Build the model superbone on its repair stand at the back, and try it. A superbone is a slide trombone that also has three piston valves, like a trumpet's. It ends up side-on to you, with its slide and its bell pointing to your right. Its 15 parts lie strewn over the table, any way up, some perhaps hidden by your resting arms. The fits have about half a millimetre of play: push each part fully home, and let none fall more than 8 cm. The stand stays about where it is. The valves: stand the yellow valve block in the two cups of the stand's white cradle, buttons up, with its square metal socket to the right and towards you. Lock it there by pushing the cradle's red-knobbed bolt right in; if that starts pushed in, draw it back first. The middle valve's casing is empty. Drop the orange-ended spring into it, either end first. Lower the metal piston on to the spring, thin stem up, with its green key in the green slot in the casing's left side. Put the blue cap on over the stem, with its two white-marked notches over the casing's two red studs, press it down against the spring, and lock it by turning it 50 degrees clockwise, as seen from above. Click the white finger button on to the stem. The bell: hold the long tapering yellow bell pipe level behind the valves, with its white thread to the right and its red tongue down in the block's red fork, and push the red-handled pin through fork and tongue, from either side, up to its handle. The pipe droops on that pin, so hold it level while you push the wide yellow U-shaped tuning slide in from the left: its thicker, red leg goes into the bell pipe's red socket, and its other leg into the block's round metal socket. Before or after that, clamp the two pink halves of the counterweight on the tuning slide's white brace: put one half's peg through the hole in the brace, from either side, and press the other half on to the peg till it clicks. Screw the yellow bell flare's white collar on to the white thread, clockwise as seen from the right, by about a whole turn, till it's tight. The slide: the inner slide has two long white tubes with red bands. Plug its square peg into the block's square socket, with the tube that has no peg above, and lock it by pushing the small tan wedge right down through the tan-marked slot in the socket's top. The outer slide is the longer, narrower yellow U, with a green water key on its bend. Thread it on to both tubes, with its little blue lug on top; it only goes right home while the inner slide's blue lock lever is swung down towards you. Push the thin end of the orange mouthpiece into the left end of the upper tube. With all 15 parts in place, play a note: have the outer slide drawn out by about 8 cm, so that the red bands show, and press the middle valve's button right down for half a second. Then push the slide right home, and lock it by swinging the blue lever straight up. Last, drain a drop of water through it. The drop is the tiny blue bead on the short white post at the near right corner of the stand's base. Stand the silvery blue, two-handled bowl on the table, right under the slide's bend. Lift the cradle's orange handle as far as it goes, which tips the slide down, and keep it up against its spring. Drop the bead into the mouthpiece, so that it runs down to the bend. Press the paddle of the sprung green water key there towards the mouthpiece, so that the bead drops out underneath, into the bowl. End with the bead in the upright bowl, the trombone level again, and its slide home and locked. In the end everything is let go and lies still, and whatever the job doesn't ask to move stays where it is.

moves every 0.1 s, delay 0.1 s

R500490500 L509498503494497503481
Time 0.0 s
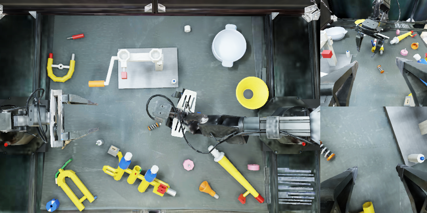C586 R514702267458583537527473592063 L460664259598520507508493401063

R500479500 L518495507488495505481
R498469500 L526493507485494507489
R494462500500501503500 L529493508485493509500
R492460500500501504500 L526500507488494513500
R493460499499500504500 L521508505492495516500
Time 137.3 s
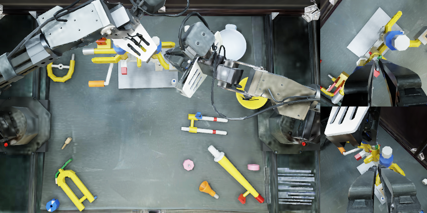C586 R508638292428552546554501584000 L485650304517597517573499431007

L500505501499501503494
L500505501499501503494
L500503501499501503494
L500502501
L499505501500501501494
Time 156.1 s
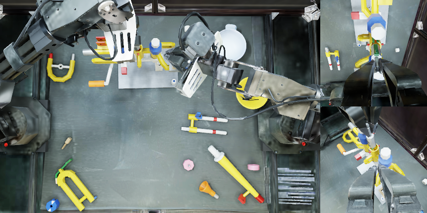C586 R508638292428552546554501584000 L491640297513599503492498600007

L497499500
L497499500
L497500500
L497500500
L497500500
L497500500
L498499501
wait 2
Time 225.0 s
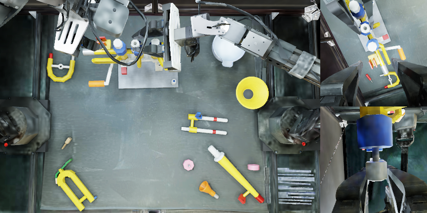C586 R488644300414550496507504400020 L471629304529596499469508405048

R507509504
R506510503
R504508503
R502509502
R500510502
R499510503
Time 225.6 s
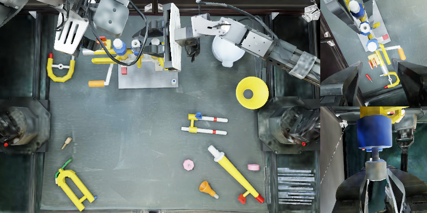C586 R488644301414550496506504400020 L471629304529596499469508405048

R499510504
R500510505
R501510507
R504510506
R505510506
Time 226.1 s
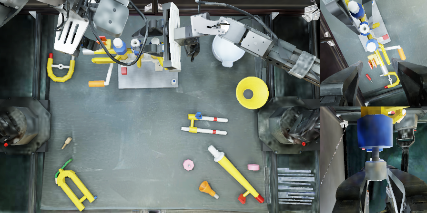C586 R488644301414550496507504400020 L471629304529596499469508405048

R503511504
R502512503
R502514503
R502515502
R502517503
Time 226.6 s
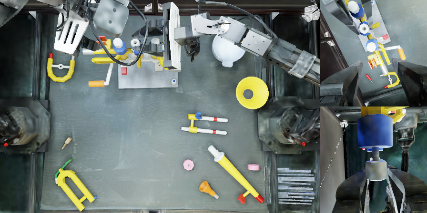C586 R488644301413550496506504400020 L471629304529596499469508405048

R502519504
R502520504
R503522504
R503523503498500497490
R503525503498500497490
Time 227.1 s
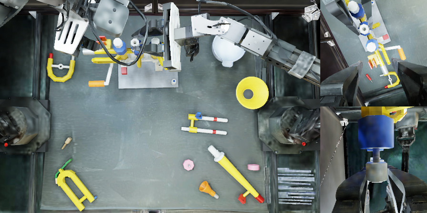C586 R488644301413548497506504400020 L471629304529596499469508405048

R503527503498500496490
R503529503498501496490
R503529504498501495490
R503529503498500495490
R504528503498500495490
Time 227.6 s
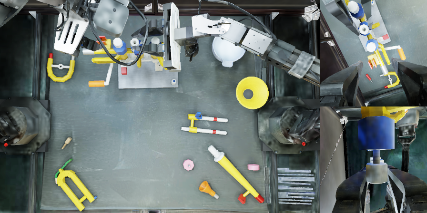C586 R488644301412547497506505400020 L471629304529596499469508405048

R504528503498500494490
R504529503498500494490
R503529503498500494490
R503529503498500494490
R503528502498500494490
R503529503498500494490
R504528503498500494490
R504528503498500494490
R504529503498500494490
R503528503498500494490
R503528503498501494490
R503528503498500494490
R504529503498500494490
R504528503499500494490
R503529503498500494490
R503526503498500494490
R503522503499500495490
R503520503499500495490
R503517502499500496490
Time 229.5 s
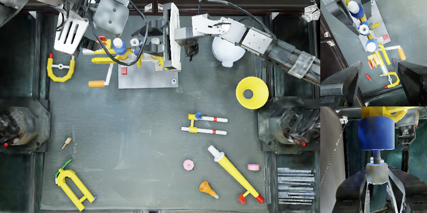C586 R488644301412547497506504400020 L471629304529596499469508405048

R502514502499500496490
R502512502499500497490
R502509503499500497490
R500500500500500500490
R500500500
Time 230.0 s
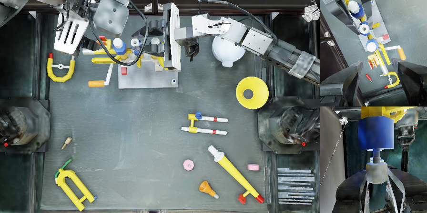C586 R488644301412547496506504400020 L471629304529596499469508405048

hold
R501502500
R501502501
R500503501
R500503501
R500500501
R500497501
R501494501
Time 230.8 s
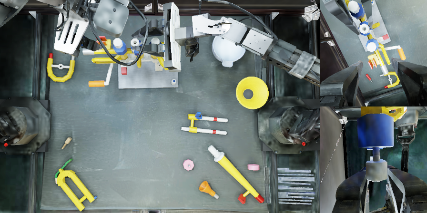C586 R488643301412547496506504400020 L471629304529596499469508405048

R501494501
R501493501
R501492502500500499490
R502493502
R502493503500501498490
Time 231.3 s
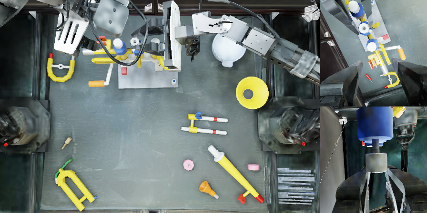C586 R488641301413549495507503400020 L471629304529596499469508405048

R503495504
R502494504
R502494504501501500490
R502496503
R502495504
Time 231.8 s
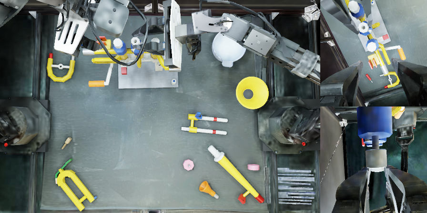C586 R489641301414551496507503400020 L471629304529596499469508405048

R502495503
R502495503
R501496504
R501496503
R501496503
R501496502
R501496502
R501496502
R501496503
R501496502
R501496502
R501497502
R501497502
R501497502
R501497502
R501497502
R501497502
R501497502
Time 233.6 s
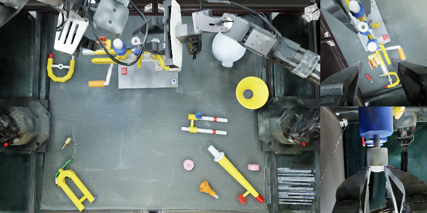C586 R489640301414551496507504400020 L471629304529596499469508405048

R500498502
hold
hold
hold
hold
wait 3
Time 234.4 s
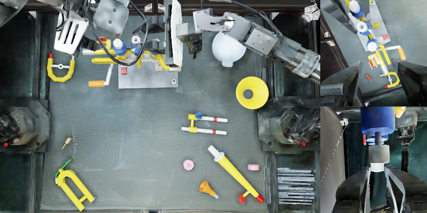C586 R489639301414550496506504400020 L471629304529596499469508405048

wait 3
R500503499
R500503499
R500506499
R500509498500500501490
R500512498
R501513498
R501513497
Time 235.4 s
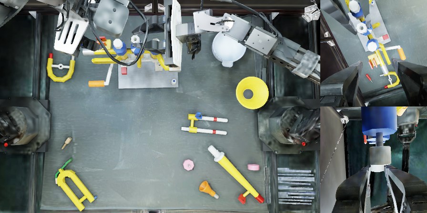C586 R488640302412548497506504400020 L471629304529596499469508405048

R501515498
R501516497
R501518497
R501520497
R501521497500499497490
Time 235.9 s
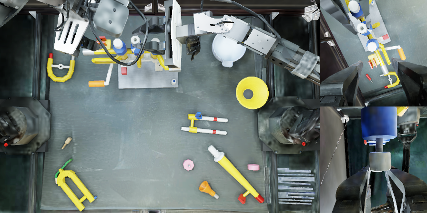C586 R488641302412547498505505400020 L471629304529596499469508405048

R501522497499499497490
R501524497499499497490
R501526497499499496490
R501527497499499496490
R500526497499499496490
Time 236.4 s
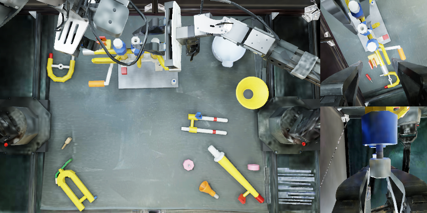C586 R488642302411545498505506400020 L471629304529596499469508405048

R500528496498499496490
R501529496498499496490
R501530497498499495490
R501528497498499495490
R502527496499498495490
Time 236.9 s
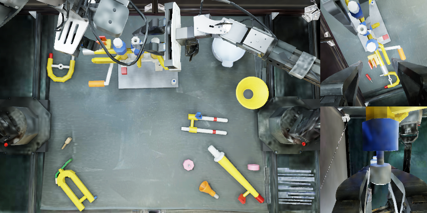C586 R488644302410544499504505400020 L471629304529596499469508405048

R502526496499498495490
R502526496498499495490
R501527495498499494490
R501526495498499494490
R500500500500500500490
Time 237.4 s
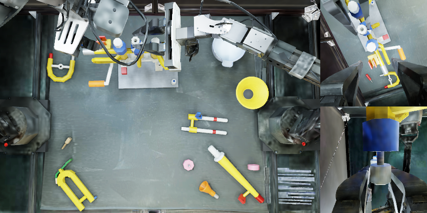C586 R488644302410544499504506400020 L471629304529596499469508405048

R500500500
R500504499
R500507498
R500507498
R500508498
